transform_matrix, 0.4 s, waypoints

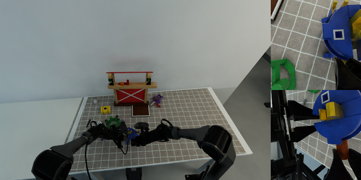R 206 34 73, 7 62 -78, 23 -77 -60, 16. L 251 98 54, 16 -46 -87, -95 -31 -1, 12. Camera -101 43 889, 67 -4 -75, -6 -100 0
right matrix: 0.971 0.228 0.071 0.206 0.135 -0.769 0.625 0.034 0.197 -0.597 -0.778 0.073; gripper: 0.016
left matrix: 0.265 -0.952 0.155 0.251 -0.832 -0.307 -0.463 0.098 0.488 -0.006 -0.873 0.054; gripper: 0.012

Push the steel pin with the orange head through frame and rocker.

right matrix: 0.974 0.222 0.049 0.211 0.139 -0.750 0.646 0.035 0.181 -0.623 -0.761 0.072; gripper: 0.000
left matrix: 0.269 -0.951 0.155 0.253 -0.830 -0.310 -0.463 0.100 0.488 -0.004 -0.873 0.054; gripper: 0.000
